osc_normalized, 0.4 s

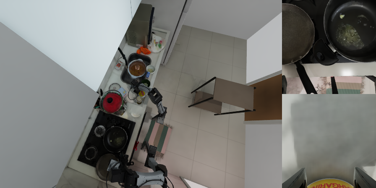R 377 -420 15, 14 -3 -99, -21 -98 0, 52. L 282 270 315, 47 -1 -88, -2 -100 1, 98. Camera 203 -42 1222, 9 -28 -95, -95 -31 0

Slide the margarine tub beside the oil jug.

[-0.026, 0.020, 0.147, 0.029, 0.038, 0.005, -0.07, 0.000, 0.000, 0.000, 0.000, 0.000, 0.000, -1.00]
